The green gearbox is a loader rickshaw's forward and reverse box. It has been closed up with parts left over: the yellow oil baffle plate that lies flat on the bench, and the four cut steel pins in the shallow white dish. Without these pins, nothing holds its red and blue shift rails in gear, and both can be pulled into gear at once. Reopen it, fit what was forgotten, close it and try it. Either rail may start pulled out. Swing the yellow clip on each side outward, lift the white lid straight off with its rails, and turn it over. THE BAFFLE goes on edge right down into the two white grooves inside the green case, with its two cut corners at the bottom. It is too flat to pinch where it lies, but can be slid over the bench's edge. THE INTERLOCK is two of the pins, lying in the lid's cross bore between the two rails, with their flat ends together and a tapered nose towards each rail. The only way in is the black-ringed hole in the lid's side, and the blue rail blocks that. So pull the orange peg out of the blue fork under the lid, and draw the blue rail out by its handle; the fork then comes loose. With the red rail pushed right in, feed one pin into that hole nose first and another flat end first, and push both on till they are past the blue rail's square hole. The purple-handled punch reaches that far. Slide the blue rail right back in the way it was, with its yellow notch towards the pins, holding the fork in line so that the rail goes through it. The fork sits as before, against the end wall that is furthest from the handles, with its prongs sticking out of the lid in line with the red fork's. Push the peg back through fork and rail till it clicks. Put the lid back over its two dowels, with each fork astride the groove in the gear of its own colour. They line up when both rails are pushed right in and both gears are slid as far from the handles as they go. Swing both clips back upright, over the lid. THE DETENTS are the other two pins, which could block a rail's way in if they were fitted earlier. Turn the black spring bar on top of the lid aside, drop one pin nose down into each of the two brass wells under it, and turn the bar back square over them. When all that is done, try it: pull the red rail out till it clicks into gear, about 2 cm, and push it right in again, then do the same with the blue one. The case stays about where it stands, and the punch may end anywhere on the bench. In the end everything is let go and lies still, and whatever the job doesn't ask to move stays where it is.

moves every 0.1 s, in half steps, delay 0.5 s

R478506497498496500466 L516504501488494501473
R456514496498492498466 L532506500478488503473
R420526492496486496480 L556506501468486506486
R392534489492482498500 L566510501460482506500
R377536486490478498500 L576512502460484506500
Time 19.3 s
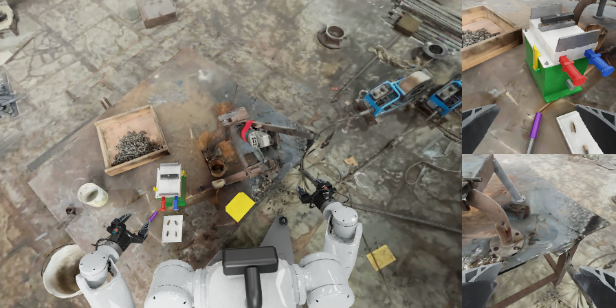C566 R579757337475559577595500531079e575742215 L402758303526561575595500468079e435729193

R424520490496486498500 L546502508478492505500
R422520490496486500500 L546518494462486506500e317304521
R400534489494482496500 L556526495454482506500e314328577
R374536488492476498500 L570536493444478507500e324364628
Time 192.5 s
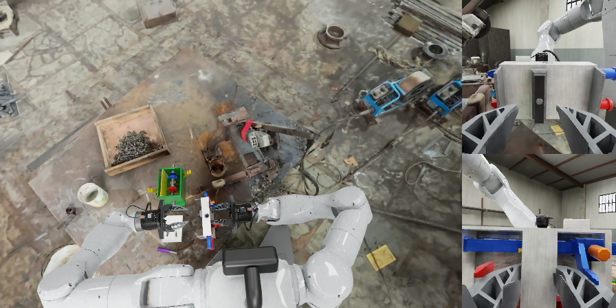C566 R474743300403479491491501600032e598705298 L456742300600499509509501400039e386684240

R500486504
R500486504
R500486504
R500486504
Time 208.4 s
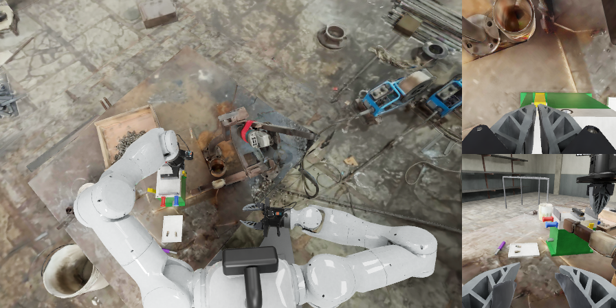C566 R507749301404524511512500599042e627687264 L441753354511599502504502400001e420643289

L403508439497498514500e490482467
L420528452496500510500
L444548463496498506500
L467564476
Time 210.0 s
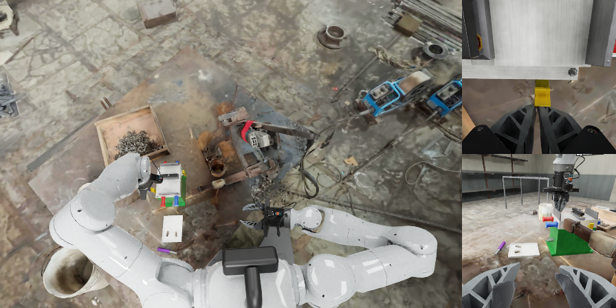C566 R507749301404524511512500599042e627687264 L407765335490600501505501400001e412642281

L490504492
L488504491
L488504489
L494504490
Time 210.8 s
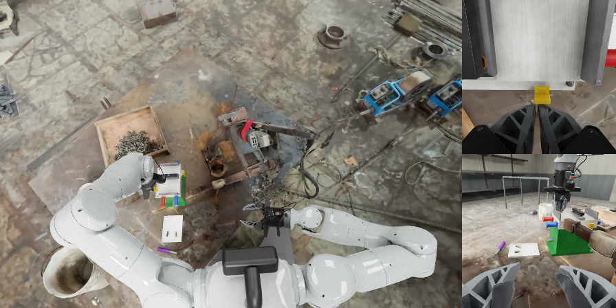C566 R507749301404524511512500599042e627687264 L408765335491600501504501400001e412641281

L500504492
L502504490
L502506490
L502506490
L502504490
L502504490
L502506490
L502506490
L502506490
L502504490
L502504490
L500504492
L500504492
L500504492
L500504492
L500504492
L502504494
L502502496
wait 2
L502480498
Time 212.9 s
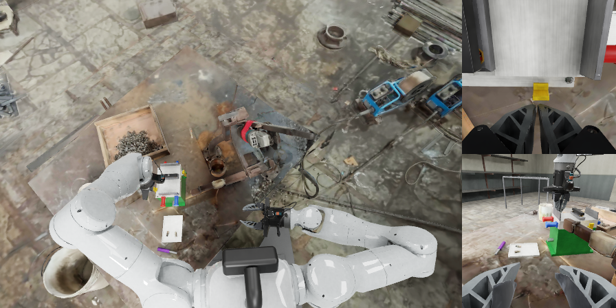C566 R507749301404524511512500599042e627687264 L408765335491600500505501400001e412641280

L504458498
L513438513
L525430519502500498500
L554450545502502494500
L579474566502502490500
L589490574502500490500
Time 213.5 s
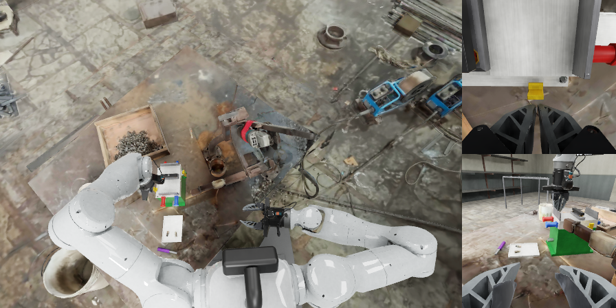C566 R507749301404524511512500599042e627687264 L408761334491600499505499400001e412640279

L587494570500500492500
L572504553
L556516537502502498500
L533532512
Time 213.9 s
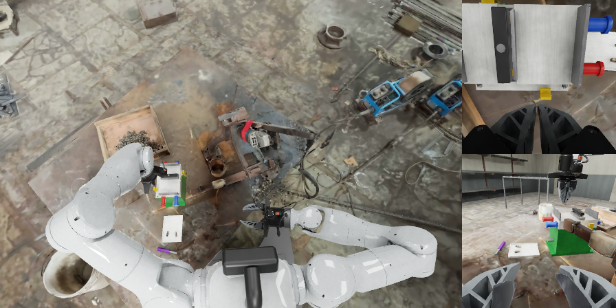C566 R507749301404524511512500599042e627687264 L418752341496600500504500400001e416637280

L516540495
L511526475
L514510461
L504500458
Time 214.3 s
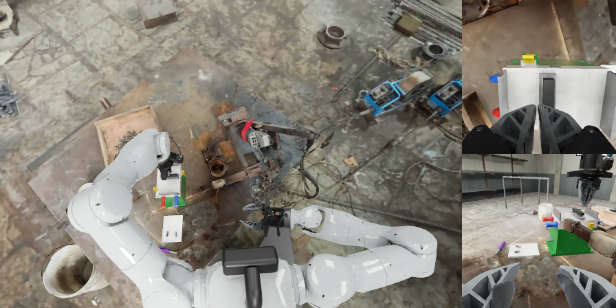C566 R507749301404524511512500599042e627687264 L432752351499600500504500400001e422639288

L494502452498500498505e493480478
L486502465498498500505e495484482
L481498477500498502505
L490498490
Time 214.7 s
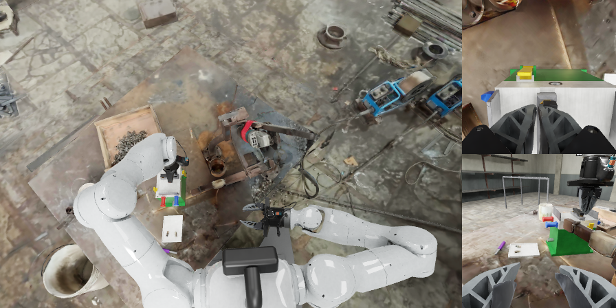C566 R507749301404524511512500599042e627687264 L436757349499600501504501400000e422641289

L496498498
hold
hold
hold
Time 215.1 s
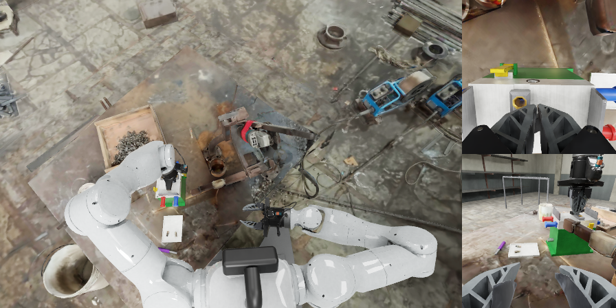C566 R507749301404524511512500599042e627687264 L434758341500600500504500400001e421638286

hold
L498480500
L498460498500498498500
L498452468502476492519
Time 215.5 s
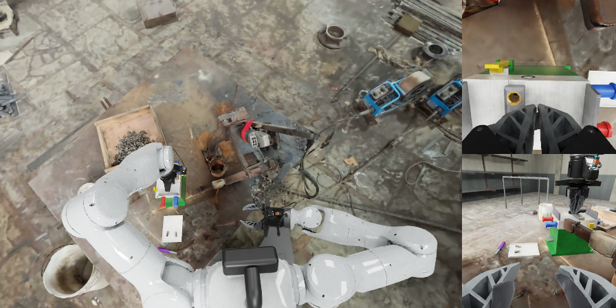C566 R507749301404524511512500599042e627687264 L434758341500600500505500400001e420637283

L493454438503452484519
L491478401494448498509
L489498385485448515500
L493538388483452521500
L491570401485454525500
L490594407491446514500e483534527
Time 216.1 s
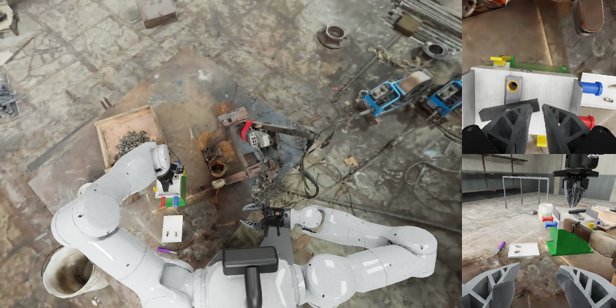C566 R507749301404524511512500599042e627687264 L433750337503600501517501402015e417634278

L492602418504442504500e469542515
L482604421510436502500
L488604421514436499500
L489590431512444497500
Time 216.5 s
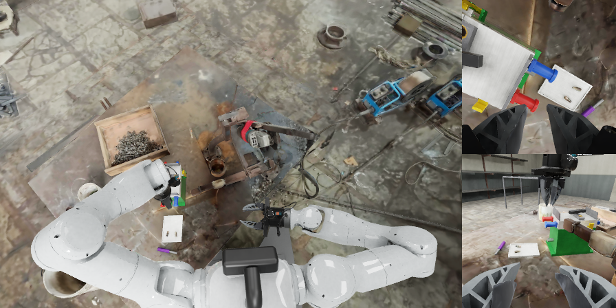C566 R507749301404524511512500599042e627687264 L429755314491599492559499419019e411633269

L491574438508454496500
L494550460504470498500
L500532468500480498500
L501514486500490500500
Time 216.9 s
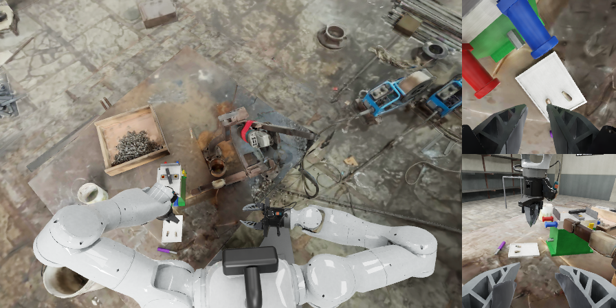C566 R507749301404524511512500599042e627687264 L426776301492600499589507454019e404643271

L500506492
hold
hold
hold
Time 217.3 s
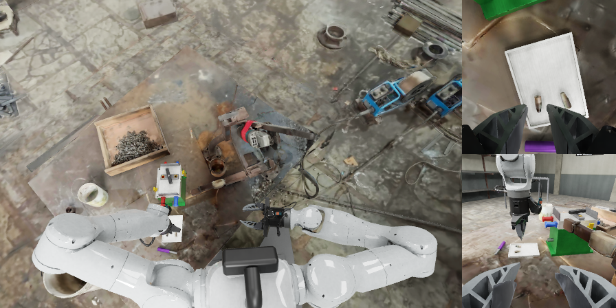C566 R507749301404524511512500599042e627687264 L424786293493600502597507476019e398652268

L498516496
L498530496
L496538496
L496536498
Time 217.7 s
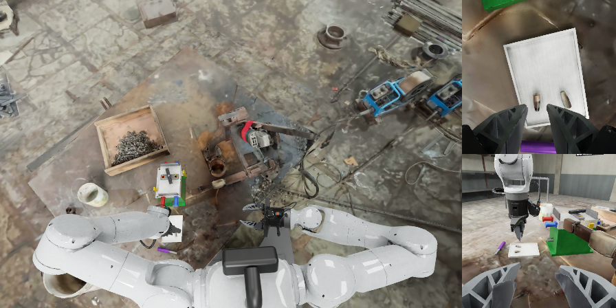C566 R507749301404524511512500599042e627687264 L424788292493600501597507479019e397655269

L498530500
L498522500
L498512500
L500504500
L500500502502500500480
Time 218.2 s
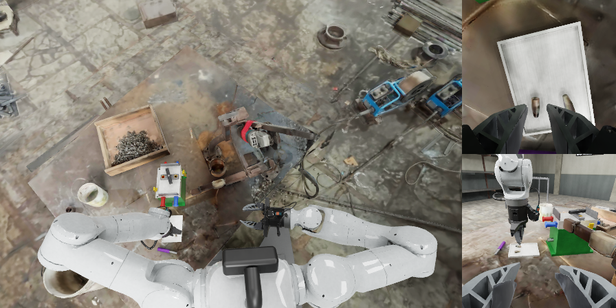C566 R507749301404524511512500599042e627687264 L424794291493600501597507479019e396659271

L500500502502500500480
L500500500500500500492
L500500500500500500492
L500500500500500500492
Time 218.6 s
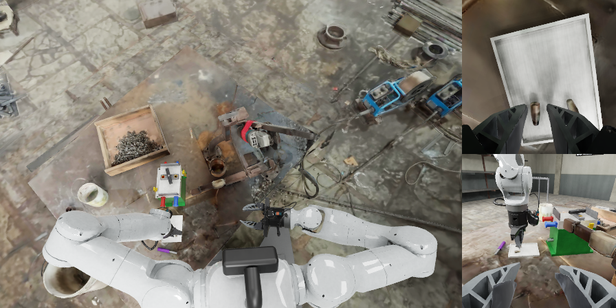C566 R507749301404524511512500599042e627687264 L424797291493600501597507479019e396662272

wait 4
L500478498
L498454496
L489430518519512483492
L478416539538524468492
L464404548552522464492
L457400554560524465492
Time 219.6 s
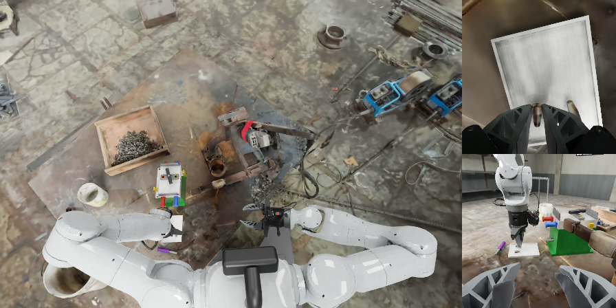C566 R507749301404524511512500599042e627687264 L423796291493600501597507479009e396660270

L459400556564522469492
L459402560565516471492
L469402567568516469492
L473406573568518469492
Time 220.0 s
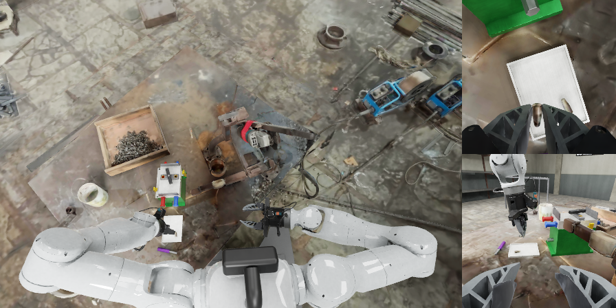C566 R507749301404524511512500599042e627687264 L422779299516595525593494464009e397646256

L474422579555522473492
L472436585545524476492
L478454589533526482492
L482470585523526485492
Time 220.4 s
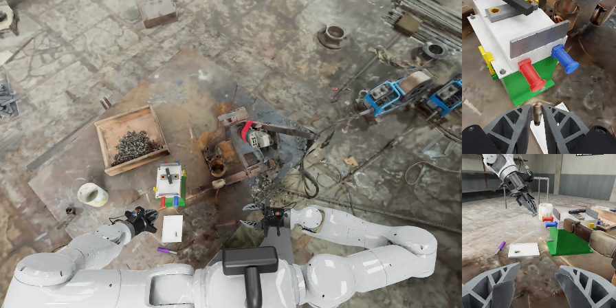C566 R507749301404524511512500599042e627687264 L417757313544565562584494446009e397643244

L508488590517520487492
L530506594514516491492
L545518574510508494492
L541522558506498498492
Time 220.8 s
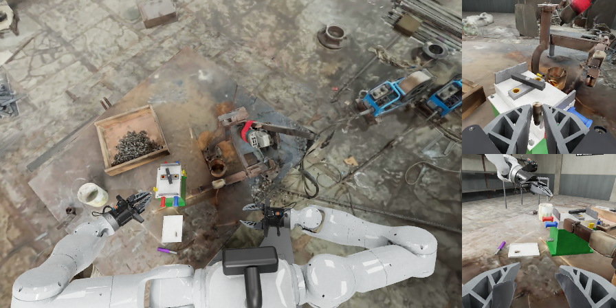C566 R507749301404524511512500599042e627687264 L414745328567533567571498430009e389661240

L525524529
L510522510
L498512504
hold
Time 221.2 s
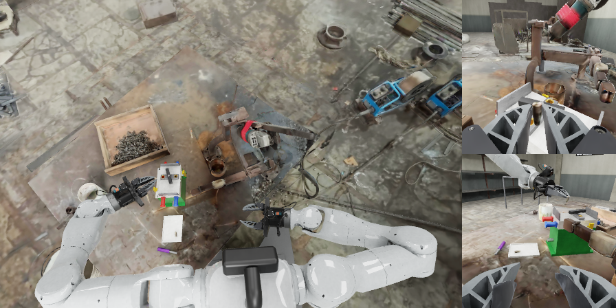C566 R507749301404524511512500599042e627687264 L418747342577524560562499421009e386684240

hold
hold
hold
hold
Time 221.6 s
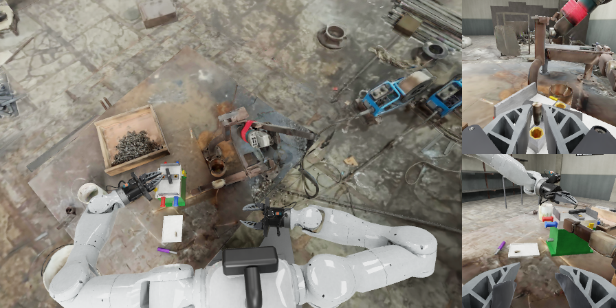C566 R507749301404524511512500599042e627687264 L423752348576523561562499422009e387695242

hold
L498504498
L498506496
L498510496
L500510496
L500510498
L500510498
L500510498
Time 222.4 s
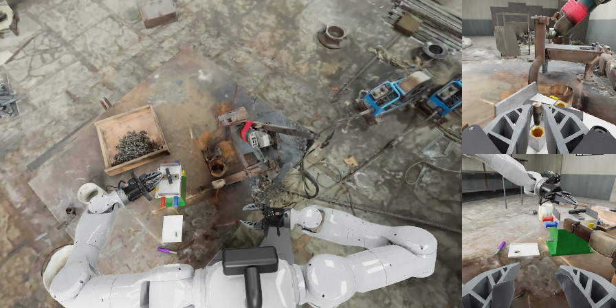C566 R507749301404524511512500599042e627687264 L422752348576523561562500422009e387695242

L500508498
L502510498
L502510500
L500510500
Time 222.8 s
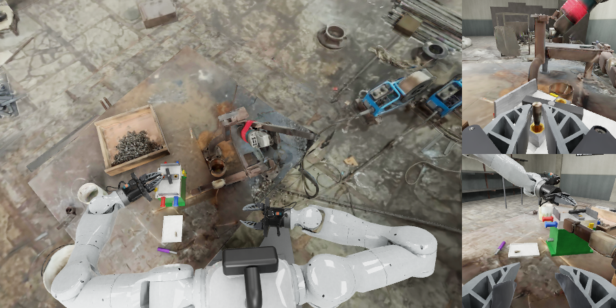C566 R507749301404524511512500599042e627687264 L422754348576523561562500422009e388696242

L500508500
L500504500
hold
hold
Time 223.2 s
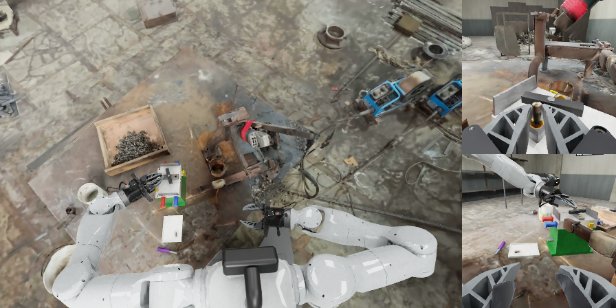C566 R507749301404524511512500599042e627687264 L422755347576523561562500422009e388698242

hold
L500500500500500500514
L500500500500500500510
L500500500500500500506
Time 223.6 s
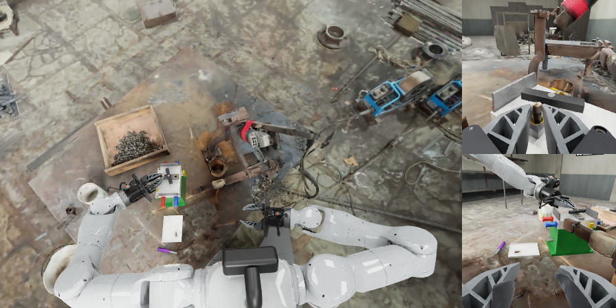C566 R507749301404524511512500599042e627687264 L422756347576523561562500422009e388698242

hold
hold
hold
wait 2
L492482492
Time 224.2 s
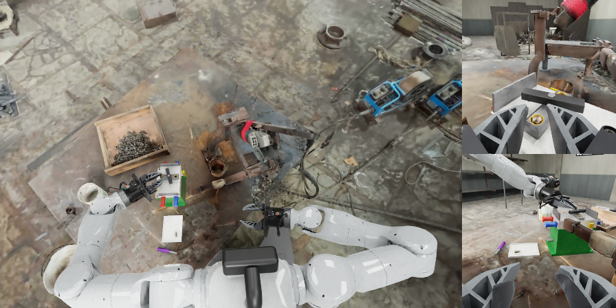C566 R507749301404524511512500599042e627687264 L422756347576523561562500422018e388698242

L483464485
L458456464
L440456447
L439488435490496504500
L445516425480492507500
L476558413463486510500
L496586410451478512500
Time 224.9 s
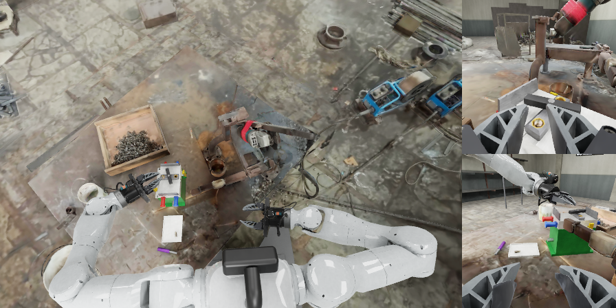C566 R507749301404524511512500599042e627687264 L419751345576522561562500422018e387692241

L523594403460476508500
L532590405473474511500
L549586404486474509500
L556578409494472510500
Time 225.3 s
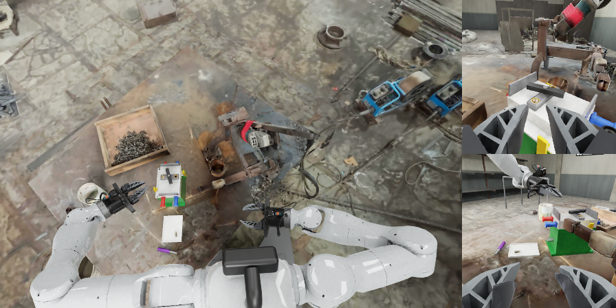C566 R507749301404524511512500599042e627687264 L406750331570533563568494427018e386673241

L564574407490460510500
L571568405486450507500e493530486
L579560404480440507500e489550475
L580552408478432507500
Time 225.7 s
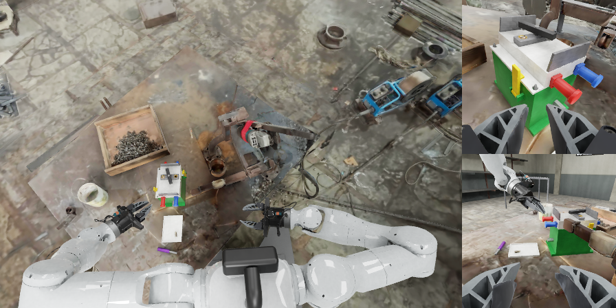C566 R507749301404524511512500599042e627687264 L411768314553550568582489444018e388662244

L574540421480440507500
L568534427480446505500e496604468
L550520452486466499500
L531510475494482498500
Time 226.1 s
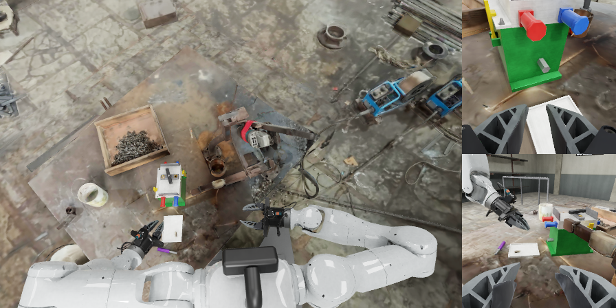C566 R507749301404524511512500599042e627687264 L421783297522560577597495476018e387668242

L510504490498492500500
L508502494
hold
hold
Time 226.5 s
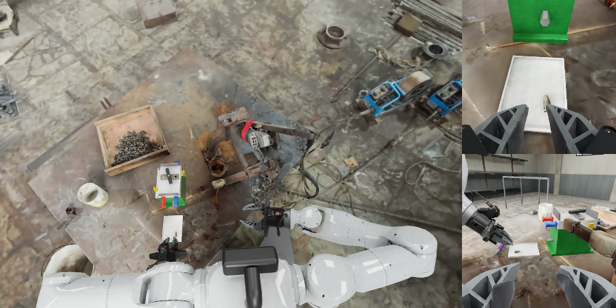C566 R507749301404524511512500599042e627687264 L432790283491570571599500512018e386683237

L502512508498498500500
L501522516498496500500
L497524526
L495524526502498500500
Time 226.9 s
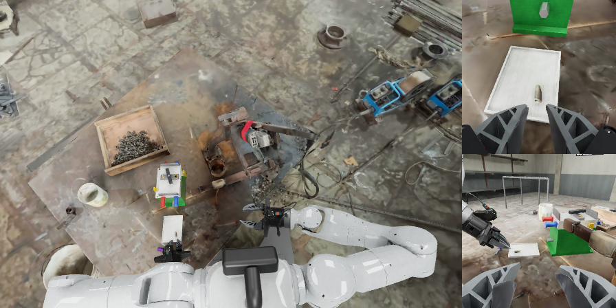C566 R507749301404524511512500599042e627687264 L433790282489570570599500516018e386688236

L495518522
L495514518
L498506510
L498502506
L500500502500500500481
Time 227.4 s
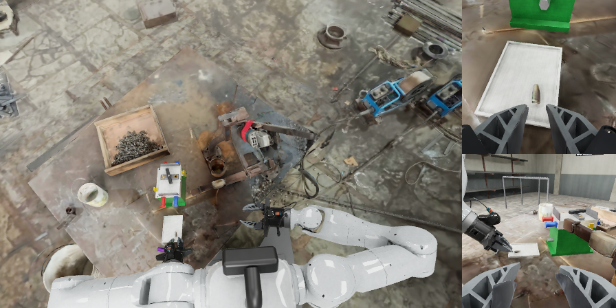C566 R507749301404524511512500599042e627687264 L433795286488571569598500518018e387691235

L498500502500498500481
L498500502500498500492
L500500502500500500492
L500500502500500500492
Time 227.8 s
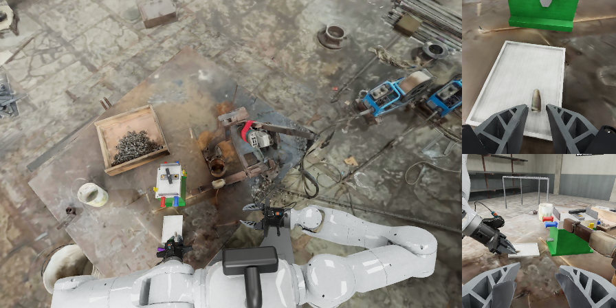C566 R507749301404524511512500599042e627687264 L433797288488571570598500518018e387693235

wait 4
L500478502502502504492
L500456502502506506492
L504454506509528524492
L504460510516546543492
L502470506516550549492
L500474506518552553492
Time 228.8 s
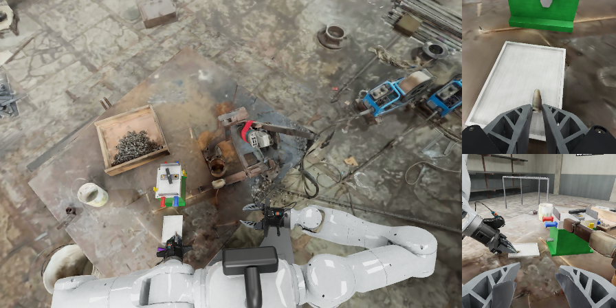C566 R507749301404524511512500599042e627687264 L433796288487570570598501518009e387692235

L498474508518552553492
L496474508516552553492
L498472510518554553492
L500472510518554553492
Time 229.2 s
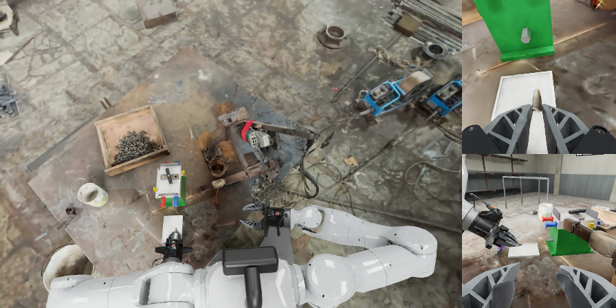C566 R507749301404524511512500599042e627687264 L435786291492559580596526490009e386689236

L497470514518554553492
L499466520518554553492
L499456530520554553492
L500448536520554553492
